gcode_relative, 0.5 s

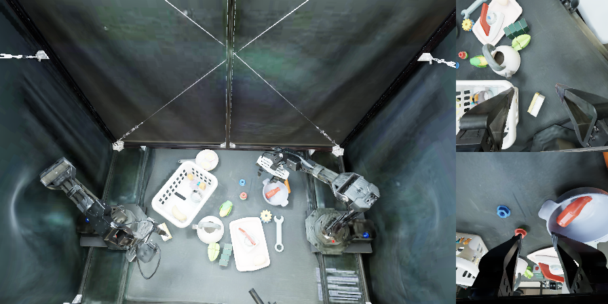R 214 -174 102, -14 24 -96, -48 -87 -15, 43. L -99 239 227, -8 -58 -81, -83 48 -27, 61. Camera -228 1 1248, 45 0 -89, 2 -100 1

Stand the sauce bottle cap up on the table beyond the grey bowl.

T1 G91 G1 X-16.2 Y-34.5 Z-8.9 A-2.1 B6.0 C-12.4 S44.1
